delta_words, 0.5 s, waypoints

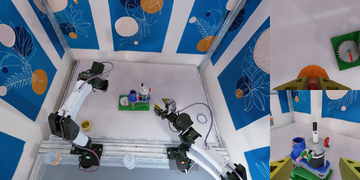R 169 748 396, -56 2 83, 83 1 56, 55. L -184 759 524, 11 89 44, 96 2 -27, 11. Camera 991, 2 84 55, 100 -3 0

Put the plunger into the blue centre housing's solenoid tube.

R right 0 tipaway 0 open 1 L right 166 up 31 near 1 tipaway 2 cw 39 tipright 2 close 11
